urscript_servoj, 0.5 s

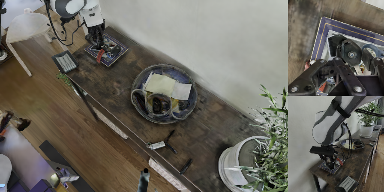R joints 35 41 -26 -100 23 136 69, 650 139 48, -1 0 -100, 95 31 -1, 41. Camera 307 -437 728, 35 29 -89, 65 -76 1
servoj([0.6163, 0.7081, -0.4581, -1.7370, 0.4042, 2.3665, 1.2086])
rq_move(138)

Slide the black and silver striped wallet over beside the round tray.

servoj([0.6483, 0.6558, -0.4845, -1.7641, 0.3862, 2.3397, 1.2271])
rq_move(118)
